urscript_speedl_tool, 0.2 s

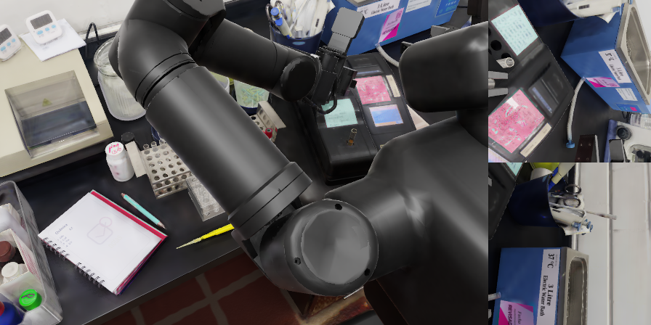R 401 539 828, -59 27 76, 79 1 61, 107. L 226 569 716, 44 57 70, 85 0 -53, 11. Camera 714, 0 77 63, 100 0 0

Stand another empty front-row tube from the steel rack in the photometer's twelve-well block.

speedl(in_tool([0.000, 0.000, 0.000, 0.00, 0.00, 0.00]), a=5) # right
rq_move(0) # right
speedl(in_tool([-0.016, -0.002, 0.014, 0.00, 0.00, 0.00]), a=5) # left
rq_move(255) # left
